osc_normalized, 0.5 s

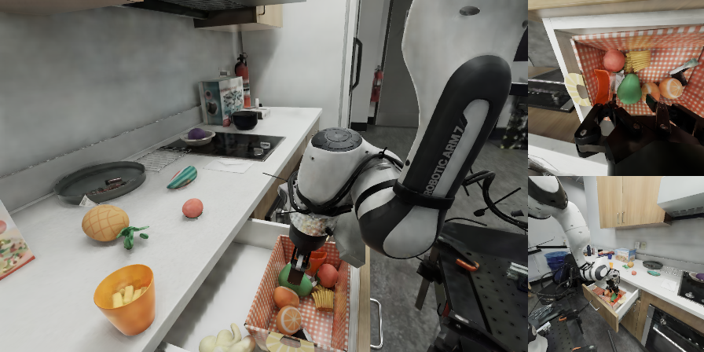R 506 41 124, 21 -15 -97, -7 98 -17, 68. Camera 382 468 577, 37 -82 -44, -92 -40 -4

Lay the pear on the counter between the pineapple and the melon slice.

[0.009, -0.018, -0.122, 0.000, 0.000, 0.000, -0.52]
